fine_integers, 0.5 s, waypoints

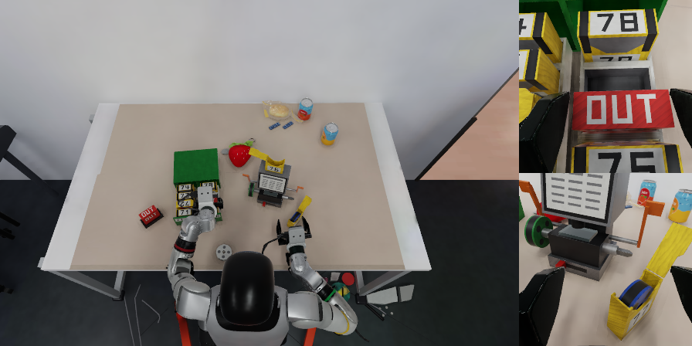R 300 -125 104, 98 15 -13, 16 -98 7, 79. L 378 174 67, 75 13 -65, 16 -99 -1, 73. Camera -108 -15 1107, 51 1 -86, 5 -100 2
30013,-12502,10447,-23030,-2610,-20408,7893,37760,17449,6726,-27775,-2226,-12809,7256

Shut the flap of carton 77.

30041,-15768,6697,-21887,-6953,-17115,7902,37804,17458,9224,-27742,-2239,-12880,7299
